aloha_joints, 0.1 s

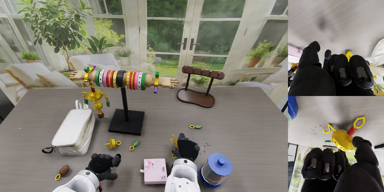R joints -105 -86 70 -94 -91 38 0, 442 -174 52, 53 19 -82, -70 64 -31, 39, tips -24 -128 207, -11 -169 202, -10 -117 108, 4 -115 106, 15 -113 97. L joints 109 -56 -60 -111 74 17 -14, 340 104 37, 3 -46 -89, 100 6 0, 25, tips -15 140 197, -4 161 185, -8 129 111, 4 125 96, 20 119 86. Camera 87 -21 690, 73 2 -68, 2 -100 -1
[1.902, -0.980, -1.043, -1.941, 1.294, 0.299, -0.236, 0.27, -0.015, 0.140, 0.197, -0.004, 0.161, 0.185, -0.008, 0.129, 0.111, 0.004, 0.125, 0.096, 0.020, 0.119, 0.086, -1.830, -1.498, 1.219, -1.637, -1.582, 0.655, -0.004, 0.39, -0.024, -0.128, 0.207, -0.011, -0.169, 0.202, -0.010, -0.117, 0.108, 0.004, -0.115, 0.106, 0.015, -0.113, 0.097]

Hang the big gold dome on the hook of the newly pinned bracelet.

[1.902, -0.980, -1.043, -1.941, 1.294, 0.299, -0.236, 0.26, -0.015, 0.140, 0.197, -0.004, 0.161, 0.185, -0.008, 0.129, 0.111, 0.004, 0.125, 0.097, 0.020, 0.119, 0.086, -1.833, -1.508, 1.230, -1.626, -1.580, 0.643, -0.013, 0.06, -0.016, -0.135, 0.205, -0.005, -0.159, 0.198, -0.010, -0.117, 0.108, 0.004, -0.115, 0.106, 0.015, -0.113, 0.096]
